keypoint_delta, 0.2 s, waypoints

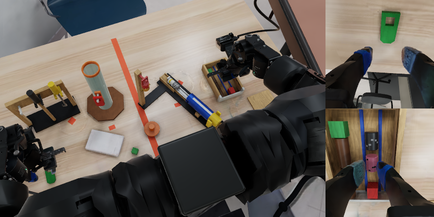R 204 774 469, -7 98 17, 94 1 35, 15. L -319 755 152, 4 99 -16, 92 3 39, 38. Camera 798, 0 91 42, 100 0 0

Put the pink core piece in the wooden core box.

R499503500515500507487500497 L500500500504500502496500498
